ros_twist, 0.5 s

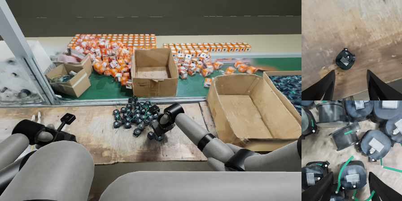R 500 16 21, 28 20 -94, 57 -82 -1, 49. L 395 424 77, 33 -10 -94, -31 -95 -1, 44. Base. Camera 63 61 696, 70 0 -72, 0 -100 0

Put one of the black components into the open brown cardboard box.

right_twist: {linear: {x: 0.005, y: 0.003, z: -0.001}, angular: {x: 0.00, y: 0.01, z: 0.00}}
right_gripper: {position: 0.008}
left_twist: {linear: {x: 0.000, y: 0.000, z: 0.000}, angular: {x: 0.00, y: 0.00, z: 0.00}}
left_gripper: {position: 0.045}
cmd_vel: {linear: {x: 0.000, y: 0.000}, angular: {z: 0.000}}
